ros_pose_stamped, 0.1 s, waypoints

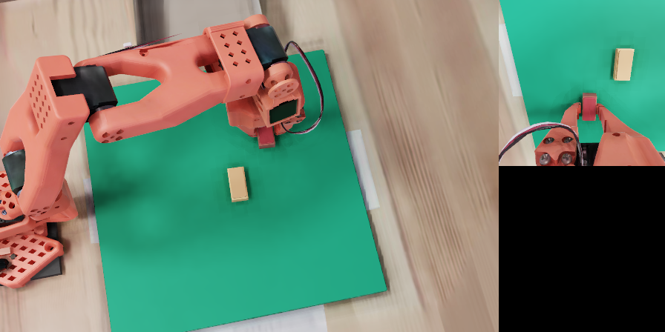R 246 47 23, 1 -1 -100, -100 5 -1, 14. Camera 173 -204 664, 6 32 -95, 98 -19 0
pose: {position: {x: 0.2456, y: 0.0470, z: 0.0228}, orientation: {x: -0.691, y: 0.723, z: -0.006, w: 0.000}}
gripper: {position: 0.0144}

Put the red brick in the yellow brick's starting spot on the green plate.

pose: {position: {x: 0.2443, y: 0.0439, z: 0.0405}, orientation: {x: -0.691, y: 0.723, z: -0.008, w: 0.005}}
gripper: {position: 0.0000}
